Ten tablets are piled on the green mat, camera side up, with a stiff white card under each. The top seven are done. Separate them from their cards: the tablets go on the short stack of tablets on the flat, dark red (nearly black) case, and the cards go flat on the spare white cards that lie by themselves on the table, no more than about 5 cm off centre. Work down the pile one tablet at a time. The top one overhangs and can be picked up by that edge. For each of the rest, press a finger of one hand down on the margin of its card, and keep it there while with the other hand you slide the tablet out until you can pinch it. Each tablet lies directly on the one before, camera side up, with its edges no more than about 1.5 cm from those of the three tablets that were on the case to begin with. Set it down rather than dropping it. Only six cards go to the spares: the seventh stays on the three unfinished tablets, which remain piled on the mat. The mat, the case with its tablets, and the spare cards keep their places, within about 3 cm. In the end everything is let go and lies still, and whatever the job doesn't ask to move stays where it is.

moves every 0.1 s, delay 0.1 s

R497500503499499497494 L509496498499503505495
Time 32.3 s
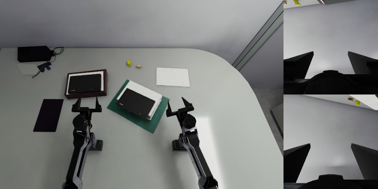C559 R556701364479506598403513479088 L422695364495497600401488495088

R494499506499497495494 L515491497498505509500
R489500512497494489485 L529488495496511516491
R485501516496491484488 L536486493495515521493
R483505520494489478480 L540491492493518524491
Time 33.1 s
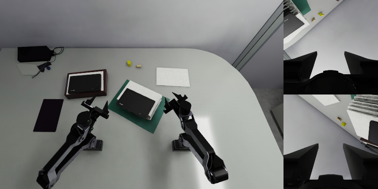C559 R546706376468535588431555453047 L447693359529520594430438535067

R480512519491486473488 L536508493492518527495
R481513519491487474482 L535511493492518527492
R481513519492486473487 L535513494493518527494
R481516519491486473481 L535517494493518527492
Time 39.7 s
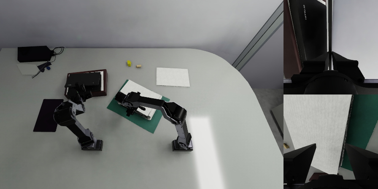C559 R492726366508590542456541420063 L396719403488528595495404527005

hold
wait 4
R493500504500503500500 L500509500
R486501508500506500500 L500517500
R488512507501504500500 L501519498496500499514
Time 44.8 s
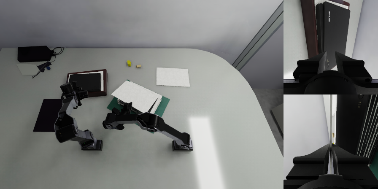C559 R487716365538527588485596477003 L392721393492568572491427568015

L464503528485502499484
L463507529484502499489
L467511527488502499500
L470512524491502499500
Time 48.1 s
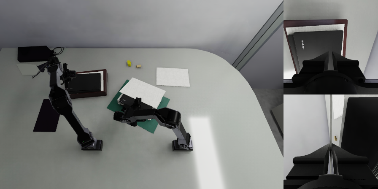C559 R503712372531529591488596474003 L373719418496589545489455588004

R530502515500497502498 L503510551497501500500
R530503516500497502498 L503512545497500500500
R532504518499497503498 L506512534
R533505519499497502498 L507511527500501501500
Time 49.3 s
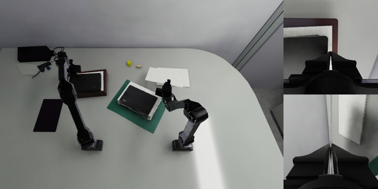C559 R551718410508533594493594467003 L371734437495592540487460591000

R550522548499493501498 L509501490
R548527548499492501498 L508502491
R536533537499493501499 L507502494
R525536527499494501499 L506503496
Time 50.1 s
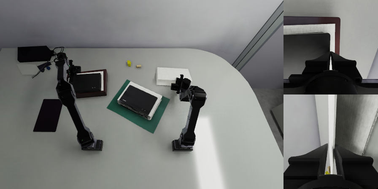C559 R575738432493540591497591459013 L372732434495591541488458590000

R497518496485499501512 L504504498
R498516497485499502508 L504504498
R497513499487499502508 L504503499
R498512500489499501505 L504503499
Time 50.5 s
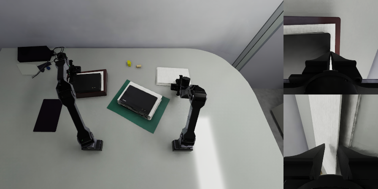C559 R575747429492560579495579439027 L372732434495591541488459590000

R498506496494499501500 L503503499
R497502491 L503503499
R497502482 L503503499
R497502477 L503503499
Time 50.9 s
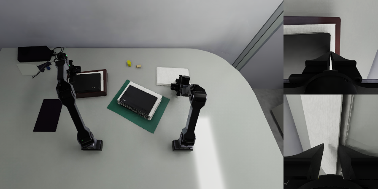C559 R574748426492564576495576435029 L372732434495591541488459590000

R495487479 L503503499
R493473482 L503503499
R483458476500499500493 L503503499
R474452467499498499493 L503503499
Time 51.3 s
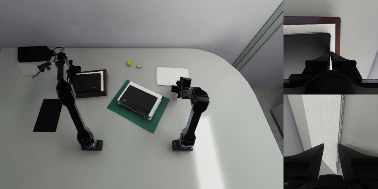C559 R573739419492564577495576436027 L372732434495591541488459590000

R461458459496495498487 L503502499
R457464456494494497490 L503503499
R449476456492492497488 L503503499
R444484458492492496493 L503502499
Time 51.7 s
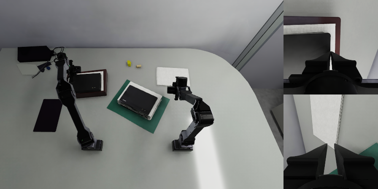C559 R560725405491569572502572431012 L372732434495591541488459590000

R440500466492492496492 L503503499
R439512473493492497500 L503503499
R452519484494494498500 L503502499
R463522492496496498500 L503503499
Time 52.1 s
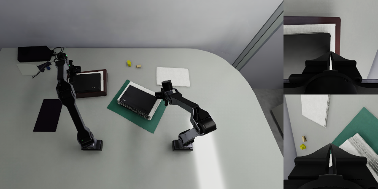C559 R536726391488576563514565425000 L372732434495591541488459590000

R481514498 L503503499
R490506498 L503503499
R497500501 L503503499
R497500501 L503503499
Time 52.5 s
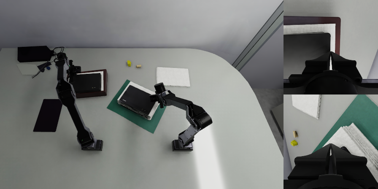C559 R532731390489579561516562423000 L372732434495591541488459590000

R497500501 L503503499
R497500501 L503503499
R498499500 L503503499
L503503499
L503503499
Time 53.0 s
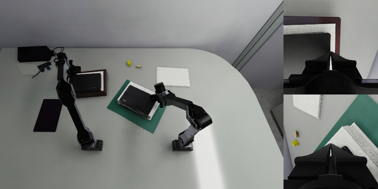C559 R531730390489578561515562423000 L372732434495591541488459590000

L503503499
L503503499
L503503499
L503504498
L504506496
L504505496
L504505496
L503498497
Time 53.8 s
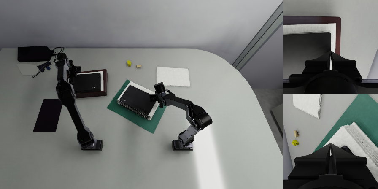C559 R531730390489578561515562423000 L373732433494591542488458590000

L503492499
L502480500
L499468505
L513467497501503499514
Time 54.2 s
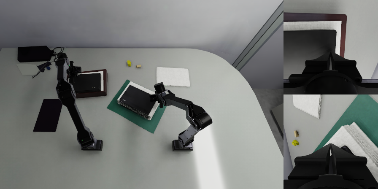C559 R531730390489578561515562423000 L375731429498594534487466593000

L526468489501505498512
L546472480499508496519
L557475475497510495512
L563480475495510494516
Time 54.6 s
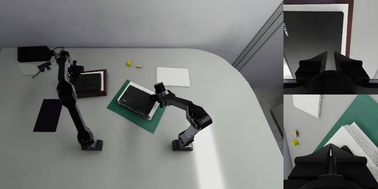C559 R531730390489578561515562423000 L388725422505596528492473596019

L563482476496509493511
L563484479496509493515
L563485480496509494510
L565487482496509493514
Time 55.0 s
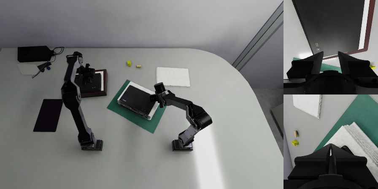C559 R531730390489578561515562423000 L414722410519597513504486599039

L566489483496509493510
L566490484496508493513
L568491485496509493509
L568493487497509492514
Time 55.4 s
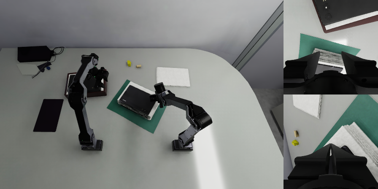C559 R531730390489578561515562423000 L441720400530596498516498599057

L568495489497509492510
L568498490496509492514
L570498492496509491510
L570501495496509491513
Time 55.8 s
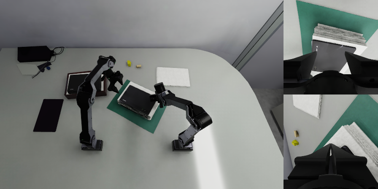C559 R531730390489578561515562423000 L468721392538591482529507595075

L571503497496509491509
L567508502496509491500
L563511506497508491500
L544510511499505493500
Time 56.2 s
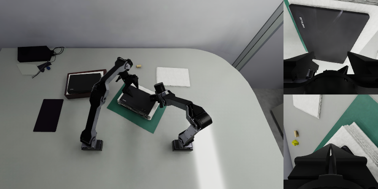C559 R531730390489578561515562423000 L497726387544582463544517588085

L529506513501503494500
R502509499 L514506514504501495500
R503518498 L507508512506500496500
R504519497 L504505508506500497500
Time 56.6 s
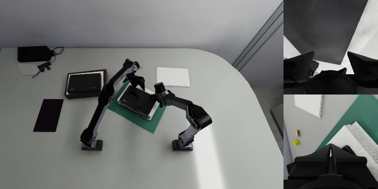C559 R531730391488577563515564425000 L503732389545579459546519587085

R505517496 L503502505505500497500
R503508499 L501498502504500498500
R502504499 L498497498504500498500
R503504498 L495497492503500499500
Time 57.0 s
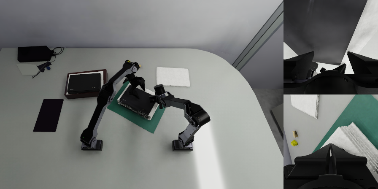C559 R531734391488577563515564424000 L503733388547579460546516587085

R503504498 L493497488
R503504498 L491496485
R503504498 L491497484501500500500
R503504499 L492497487
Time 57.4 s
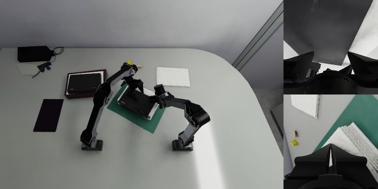C559 R531734391488577563514564425000 L500733382546579460547516587086

R502503499 L494497491
R502503499 L497497497
R502503498 L500497502
R502503498 L503489508503500499500
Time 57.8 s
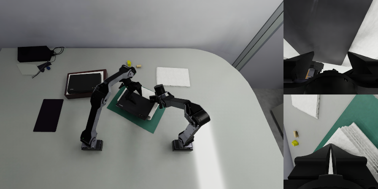C559 R531734391488576563514565425000 L497733377546579459546518587086

R502503499 L505480511503500499500
R501502499 L498476503516497500492
R501502499 L492474495530496500492
R501502499 L494476492523498498495
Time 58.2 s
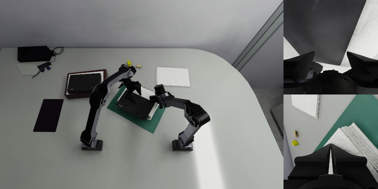C559 R531734391488576563514565425000 L495730377543584467544512589081

R501502498 L500486498510499497500
R501502499 L501497507504498498500
R501502499 L503496509504499498500
R501502499 L504493510505499498500
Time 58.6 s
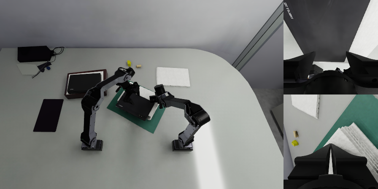C559 R531734391488576563514565425000 L494727373543587476544503590078

R501502499 L504493511505499497500
R501502499 L503494507503499498500
R501502499 L502496505
R501502499 L501497504
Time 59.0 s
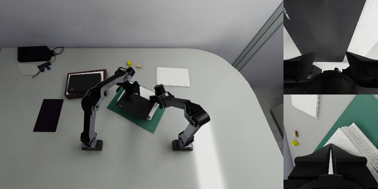C559 R531734391488576563514565425000 L494726375544587478544500590078

R501502499 L500498502
R501502499
R501502499
R501502499
R501502499 L491497485515497502490
R501502499 L482493469530495504490
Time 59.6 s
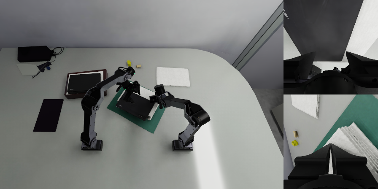C559 R531734391488576563514565425000 L494726376544588484542496591075

R501502499 L480490451536496504486
R501502499 L480498449536496504490
R501502499 L480509453534496505488
R501502499 L482517457531497505492
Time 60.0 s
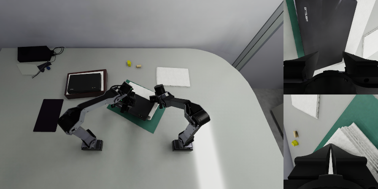C559 R531734391488576563514565425000 L486722363537584539533449579056

R501502499 L488520470522499504494
R501502499 L493519479514501503500
R501502499 L497512490506501502500
R501502499 L500506494
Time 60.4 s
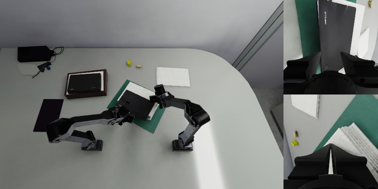C559 R531734391488576563514565425000 L483728356532575558534434567050

R501502499 L500502497
R501502499 L501501497
R501502499 L501501497
R501502499
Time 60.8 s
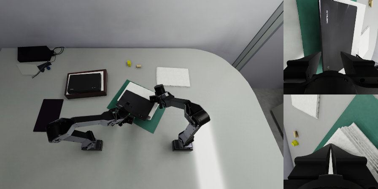C559 R531734391488576563514565425000 L483728355532575558535434566050

R501502499
R501502499
R501502499
R501502499 L496500495
R501502499 L494500491
R501502499 L496511494507499497500
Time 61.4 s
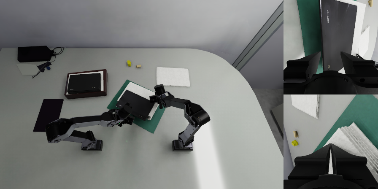C559 R531734391488576563514565425000 L483728353533574558535433566050

R501502499 L499521500514499493500
R501502499 L503524508514501493487
R501502499 L504523515512501496487
R501502499 L504515515508499497487
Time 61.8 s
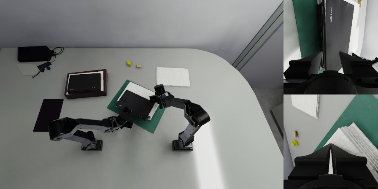C559 R531734391488576563514565425000 L486733356541557571526418551038

R501502499 L501511512505499499493
R501501499 L496501509508498498484
R501500499 L495491506511498494487
L495486503513499494484
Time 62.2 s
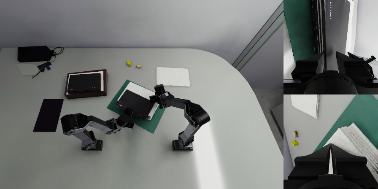C559 R531735391488577563514564425000 L486734359543547577522412542020

L498482502513499493490
R500496499 L502480502512500492484
R500492499 L503481503512501493488
R501483500 L502487502507500496493
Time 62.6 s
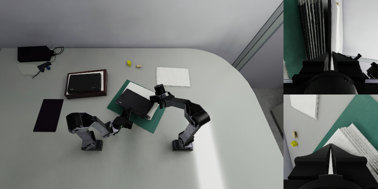C559 R532735390489578562515563424000 L486726360546528584512404525005

R502474502 L500492500502499499495
R499476505503500502500 L500486501501499500495
R495480508505499504500 L500478501501498499495
R493485508505499504500 L496467504501494499495
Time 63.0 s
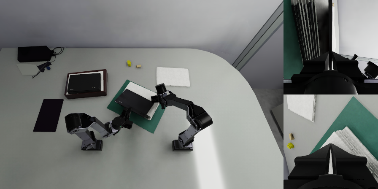C559 R534732388490581558516559421000 L485724359544530585515404525005

R494487508505500503500 L494457506502492497495
R494487508505500503500 L476454517503487494495
R494487507505499502500 L460456525503484493495
R495490505504499502500 L441469534503482494495
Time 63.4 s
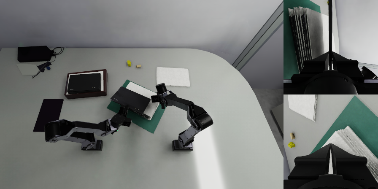C559 R534732389490580559516560421000 L478715361535531588515405528005

R496493504 L434478536504484495495
R492486499500504502514 L433486534504486497495
R486477493497509503511 L432490532503486497495
R471475485496512503519 L434491531504487497495
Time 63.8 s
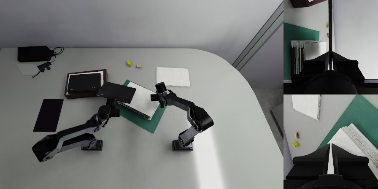C559 R532726388491580559508560420011 L452712374518531593507405531005

R460478479495514504511 L435490531505487498495
R452487473494513504516 L433490532505487499495
R452494473493513503511 L431492533505488499495
R451502471493514502516 L429492535505488500495
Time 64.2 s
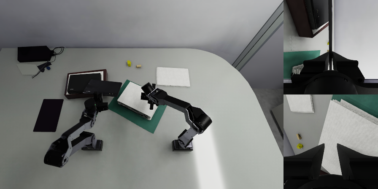C559 R515720378498584554485553417032 L428715384507532594500405532005

R451505472493515503511 L428492536506488501495
R452511473493514503519 L431494537506488501495
R456516475493514503514 L435497537506489502495
R471518483495510501515 L451498532505491503495
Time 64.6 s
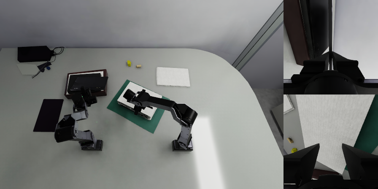C559 R497724367504589545462544418055 L405718396494532595495405532005

R484518491496506500508 L465498528505493503495
R495511497498504500500 L480493518505496502495
R499505499 L486491509505497502495
R500502499 L489489503504498502495
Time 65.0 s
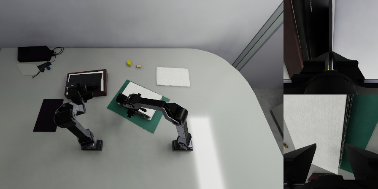C559 R493728365506590543457541420062 L399721402490531595495405530005

L490489503504498501495
L490489502504497501495
L489489502504497502495
L492490503504499502495
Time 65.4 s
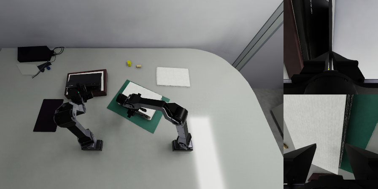C559 R493728365506590543457541420062 L397720402489530595494405530005

L496490503503500501495
L498493502
L500496501
hold
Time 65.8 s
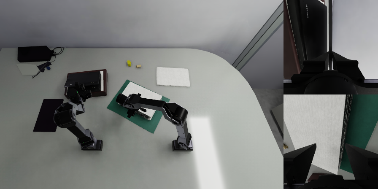C559 R493728365507590543457541420062 L396718403488528595495404527005

hold
hold
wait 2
R500511500 L500508500
R500522499 L500515500
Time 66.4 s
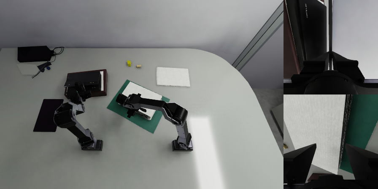C559 R493729365506590543457541420062 L396718403488527596495404527005

R501527499 L501516499498500500514
R502525499 L501515497494500499506
R501517499 L501513497489500499509
R501512499 L501516496483499498500
